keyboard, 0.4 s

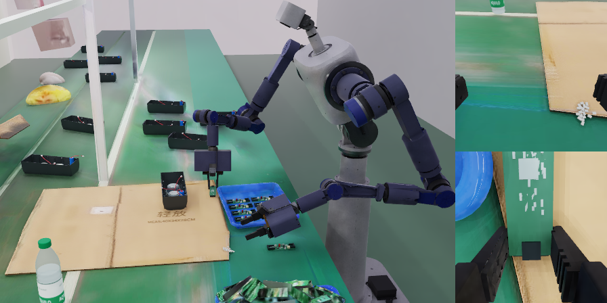R -60 850 1914, 0 98 -21, -100 0 0, 25. L 59 741 1355, -92 38 -11, -13 -2 99, 82. Camera 870, 0 34 94, 100 0 0

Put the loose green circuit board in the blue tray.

R> d2 r37 s3 e6 x10
